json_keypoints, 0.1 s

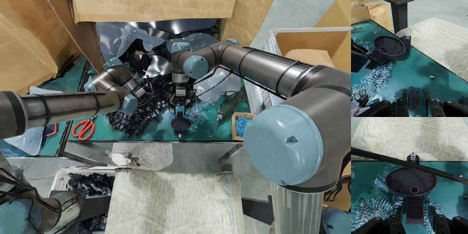R 450 -19 40, -50 2 -87, 1 100 3, 46. L 433 112 30, -49 -52 -71, -73 68 0, 28. Camera 102 -32 742, 42 5 -91, 2 -100 -4
{"right": {"points": [510.3, -22.4, 143.9, 450.2, -52.4, 39.1, 450.6, 13.7, 40.8]}, "left": {"points": [491.3, 174.3, 114.4, 415.6, 128.6, 29.8, 450.3, 96.1, 29.7]}}

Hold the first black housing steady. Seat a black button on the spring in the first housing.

{"right": {"points": [510.4, -22.4, 139.9, 450.2, -50.2, 35.3, 450.4, 11.3, 36.9]}, "left": {"points": [490.8, 175.0, 110.4, 415.6, 128.7, 26.0, 448.9, 97.6, 25.8]}}
